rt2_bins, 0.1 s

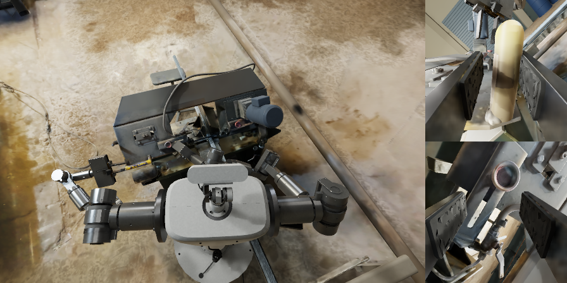R 419 186 738, 64 53 -55, 21 56 80, 48. L 339 459 694, 17 -98 6, -69 -16 -70, 29. Camera -172 23 1875, 48 -2 -88, -4 -100 0

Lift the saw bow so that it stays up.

0 129 116 128 142 134 108 131 127 126 139 131 131 128 181
